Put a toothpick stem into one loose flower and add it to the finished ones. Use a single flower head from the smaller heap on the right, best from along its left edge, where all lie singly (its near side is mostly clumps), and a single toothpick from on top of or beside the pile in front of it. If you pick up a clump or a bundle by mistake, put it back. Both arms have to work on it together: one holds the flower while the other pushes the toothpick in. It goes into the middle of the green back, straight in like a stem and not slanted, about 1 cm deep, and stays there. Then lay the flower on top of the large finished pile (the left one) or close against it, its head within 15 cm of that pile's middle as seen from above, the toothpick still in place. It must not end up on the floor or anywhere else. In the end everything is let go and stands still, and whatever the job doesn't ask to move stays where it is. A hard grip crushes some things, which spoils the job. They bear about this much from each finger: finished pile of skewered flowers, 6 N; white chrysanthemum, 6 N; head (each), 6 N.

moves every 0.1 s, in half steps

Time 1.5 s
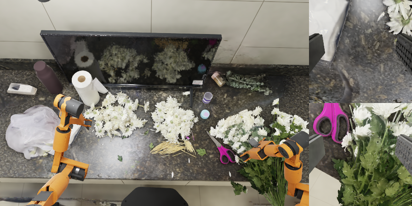C567 R614793314500597525582486555072e650773267 L415806345499600502600501493072e407779292

R486498508501496502500e490502508
R443490534503486512500e463506530 L497500497
R392482559502472521500e429508553 L497500497
R346470578502460527500e398506572
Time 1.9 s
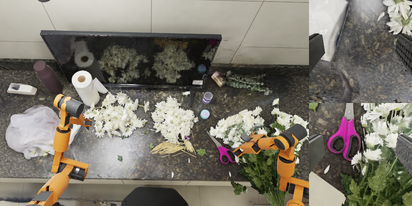C567 R599791322487596524574493567072e640774274 L415806345499600502600501493072e407779292

R309456582505452533500e372498583
R282444574507446534500e353490580
R271434559508442531500e346476572
R267428537508440529500e341466561
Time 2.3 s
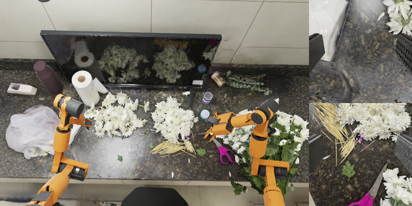C567 R554780337457589516541503591072e612771290 L415806345499600502600501493072e407779292

R283430513508446525500e351462543
R315438498510454520500e375462527
R355450488508462514500e403468516
R412468486503478507500e440478507
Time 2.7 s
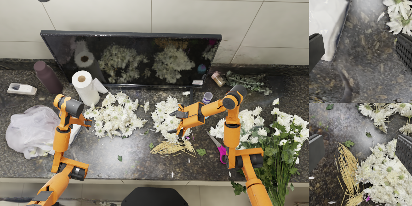C567 R520769337443582505510501599072e588765296 L415806345499600502600501493072e407779292

R465484493502492504500e475492502
R488492498
R494496500
R496496500
R496496500
R496498500
R497498499
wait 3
L536500498500512500500e522502502
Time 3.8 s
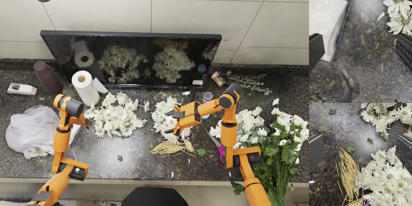C567 R517768337442581504508501600072e585764296 L416806345499600502600501492072e410779292

L626492496503540497500e578502505
L719476486508568493500e636496505
L761452471513580490500e666486499
L739434461515574489500e655474493
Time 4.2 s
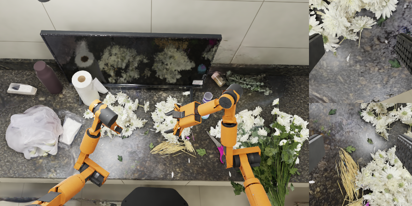C567 R517768337442581504508501600072e585764296 L461799341506600508583499445072e433777293

L659446467512548493500e603476493
L561476486505516496500e540490497
L510496498
hold
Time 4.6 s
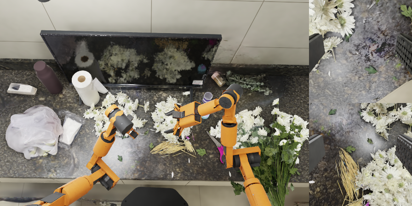C567 R517768337442581504508501600072e585764296 L475794338510599510575499433072e445775292

hold
hold
L508504503504502500500e495504498
L531512513514508497500e479514496
L561524518520516492500e460522493
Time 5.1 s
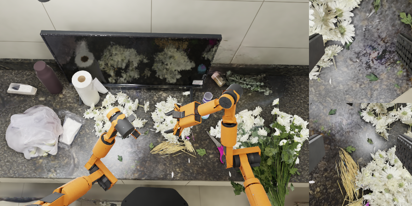C567 R517768337442581504508501600072e585764296 L480795340513598517572503430072e442776291

L589538507523524486500e447530487
L606548480521528483500e440534481
L614554447515532479500e439534477
L602554422507532480500e443530478
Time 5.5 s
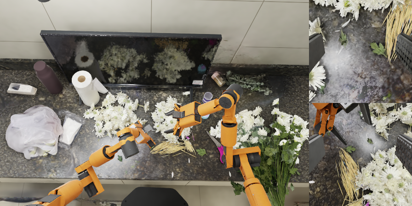C567 R517768337442581504508501600072e585764296 L503805334531592525556504417072e430783288

L579544418499524483500e458520481
L549528441498516490500e474512489
L519512477498506496500e490504496
L503502497
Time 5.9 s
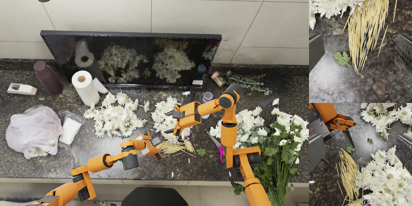C567 R517768337442581504508501600072e585764296 L512810323539590521547500412072e425786285

hold
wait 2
L488520496500494500500e495516476
L460562486499478503500e489548425
L437590472496468506500e485564385
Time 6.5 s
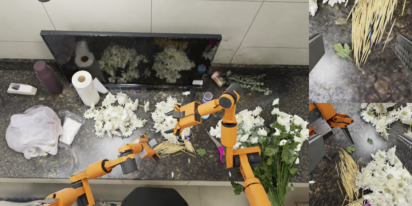C567 R517768337442581504508501600072e585764296 L507818322536590525556500417072e423791277

L445574471496474506500e488548403
L473536483499488503500e494520453
L496506495
hold
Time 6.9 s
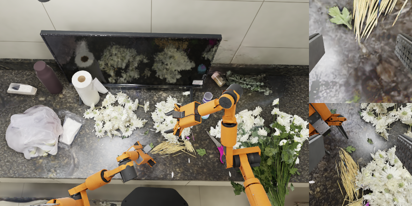C567 R517768337442581504508501600072e585764296 L501826319532591526563500423072e422796265

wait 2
L500504500500500500495
L501506502500500500495
L501508502500500500493e519508477
L501508502500500500493e525510470
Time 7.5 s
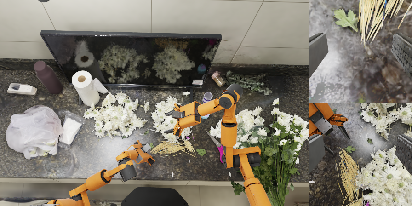C567 R517768337442581504508501600072e585764296 L501826320532591527564501423065e423797264

L502506499497500499493
L500506500500500500493
L500506500500500500493
L500506500500500500493e514504481
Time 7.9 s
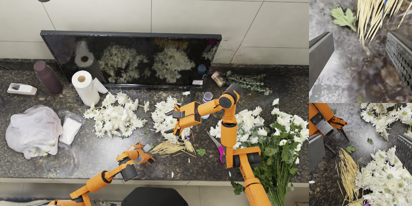C567 R517768337442581504508501600072e585764296 L501827320532591527564500423054e424798262

R500500500500500500495 L500504500500500500493e517504482
R500500500500500500495 L502502499500500500493
R500500500500500500495 L500500500500500500493
R500500500500500500493 L500500500500500500493
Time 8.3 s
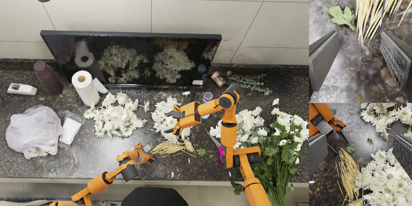C567 R517768337442581504508501600067e585764296 L501828320532591527564500423044e426798260

R500500500500500500493 L500500500500500500493
R500500500500500500493 L500500500500500500493
R500500500500500500493 L500500500500500500493
R500500500500500500493 L500500500500500500493
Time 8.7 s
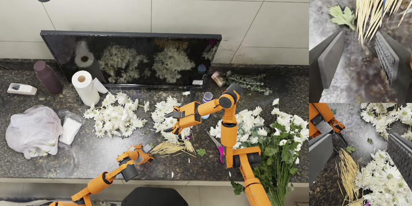C567 R517768337442581504508501600057e585764296 L501828320532591527564500423033e426798260

R500500500500500500493 L500500500500500500493
R500500500500500500493 L500500500500500500493
R500500500500500500493 L500500500500500500493
R500500500500500500493 L500500500500500500493
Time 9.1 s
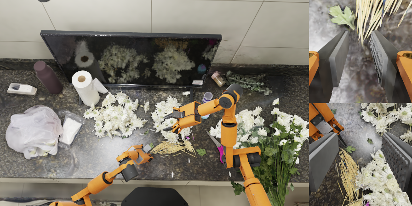C567 R517768337442581504508501600047e585764296 L501828320532591527564500423023e426798260

R501500502500500500493 L500500500500500500493
R500500500500500500493 L500500500500500500493
R500500500500500500493 L500500500500500500493
R500500500500500500493 L500500500500500500494
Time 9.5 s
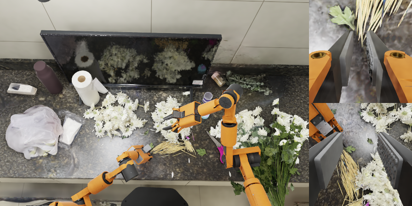C567 R517768337442581504508501600037e585764296 L501828320532591527564500423013e426798260

R500500500500500500493 L500500500500500500495
R500500500500500500493 L500500500500500500495
L500500500500500500495
L500500500500500500495
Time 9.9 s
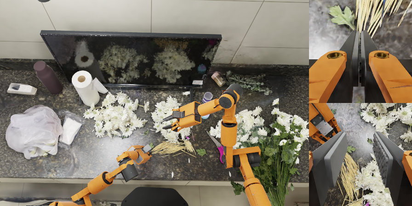C567 R517768337442581504508501600029e585764296 L501828320532591527564500423001e426798260

hold
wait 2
R500494500 L500488500500502500507
R500486500 L500478500
R500484500 L501474502500508500500
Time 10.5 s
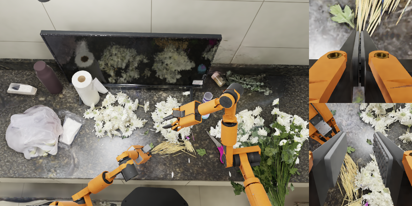C567 R517766337442581505508500600029e585762297 L500826319532591525562500422000e426798261

R500484500 L502474504500516500500
R500484500 L502474504500522500500
R500484500 L500476504500524500500e499488529
R500492500 L501486502500514500500e503494514
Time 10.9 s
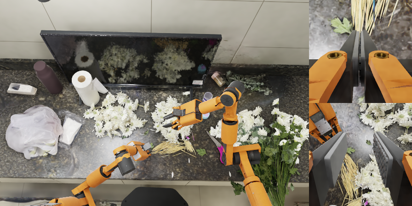C567 R517763337442581505508500600029e584760298 L501821320535591520550500413000e426796266

L500496500
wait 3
L503500501e500500500
L503500503498506496500e498498505
L506498504495512493500e491496510
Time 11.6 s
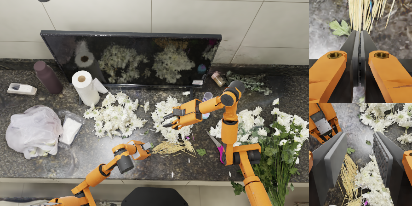C567 R517762337442581505508500600029e584760298 L502820320538591518546498411000e426795268

L511496506494518492500e488492518
L513490510495522487500e485490521
L515480511492524481500e484490524
L518468517495524476500e481488527
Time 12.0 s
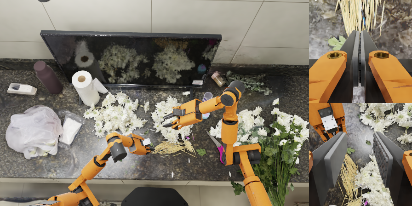C567 R517762337442581505508500600029e584760298 L505817322551586506529490405000e423793272

L520454518497526471500e479486528
L520440522500524468500e480484530
L520422527502522462500e480484530
L517410530505520459500e482482529
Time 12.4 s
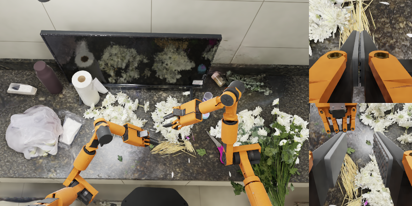C567 R517762337442581505508500600029e584760298 L509803327572570495507486401000e418790278

L512398534507516458500e483482527
L508392531509514459500e485482526
L501394534510510461500e485484521
L496402532512508465500e486486519
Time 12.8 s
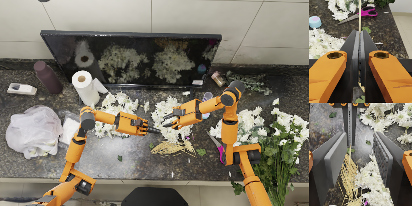C567 R517762337442581505508500600029e584760298 L510780334588546491493494400000e415787282

L492414527511504469500e488488513
L492434518508502477500e493492509
L496462510504502488500e497494508
L498486505e500496504
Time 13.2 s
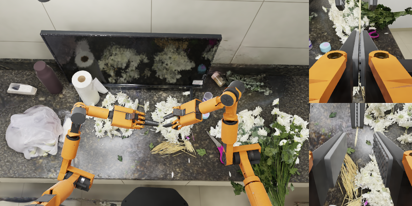C567 R517762337442581505508500600029e584760298 L509768337594533492491500400000e413785284

hold
hold
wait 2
R499498498500500500495
R498498496500500500495
